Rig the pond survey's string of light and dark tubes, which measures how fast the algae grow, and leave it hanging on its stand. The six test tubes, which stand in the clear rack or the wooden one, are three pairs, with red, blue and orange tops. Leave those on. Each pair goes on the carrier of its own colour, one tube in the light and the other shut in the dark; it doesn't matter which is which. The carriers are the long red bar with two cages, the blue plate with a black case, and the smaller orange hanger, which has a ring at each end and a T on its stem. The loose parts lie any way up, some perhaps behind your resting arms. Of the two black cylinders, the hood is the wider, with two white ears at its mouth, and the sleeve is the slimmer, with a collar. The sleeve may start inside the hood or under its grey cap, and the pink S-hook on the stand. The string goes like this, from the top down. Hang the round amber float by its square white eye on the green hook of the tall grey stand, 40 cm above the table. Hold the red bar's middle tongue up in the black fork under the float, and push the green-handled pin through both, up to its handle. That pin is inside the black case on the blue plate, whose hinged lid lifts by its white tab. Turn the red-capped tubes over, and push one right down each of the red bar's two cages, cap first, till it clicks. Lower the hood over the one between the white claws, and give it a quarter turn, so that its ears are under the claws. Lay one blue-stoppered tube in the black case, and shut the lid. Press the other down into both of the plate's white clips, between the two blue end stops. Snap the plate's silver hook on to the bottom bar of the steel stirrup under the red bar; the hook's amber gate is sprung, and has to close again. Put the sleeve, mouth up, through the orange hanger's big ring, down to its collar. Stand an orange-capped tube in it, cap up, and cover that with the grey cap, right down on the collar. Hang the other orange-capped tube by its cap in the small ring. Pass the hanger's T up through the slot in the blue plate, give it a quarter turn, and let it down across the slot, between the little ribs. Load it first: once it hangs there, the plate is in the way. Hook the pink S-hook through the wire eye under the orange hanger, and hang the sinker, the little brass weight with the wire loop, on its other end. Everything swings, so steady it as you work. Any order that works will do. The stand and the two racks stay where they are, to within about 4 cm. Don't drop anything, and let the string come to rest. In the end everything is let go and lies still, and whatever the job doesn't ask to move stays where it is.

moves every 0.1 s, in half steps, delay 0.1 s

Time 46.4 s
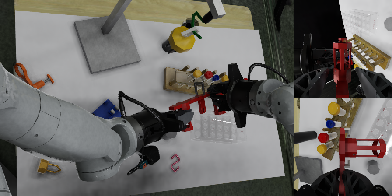C563 R618691310481594528530532410008e674610230 L598682297586532540459589518045e485607279

L509504505
L506502502
hold
hold
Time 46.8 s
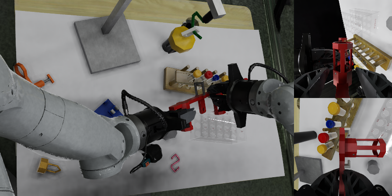C563 R618691310481594528530532410008e674610230 L600683298586532540459589519045e486608279

hold
L500502500500500500460
L500500500500500500460
L500500500500500500468
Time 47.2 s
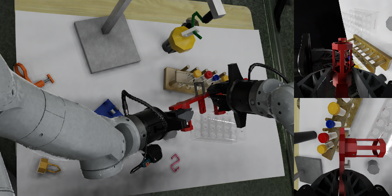C563 R618691310481594528530532410008e674610230 L600683298586532540459589518030e486608279

L500500500500500500471
L500500500500500500471
L500500500500500500471
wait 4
R500500500500500500516
R500500500500500500516
R500500500500500500512
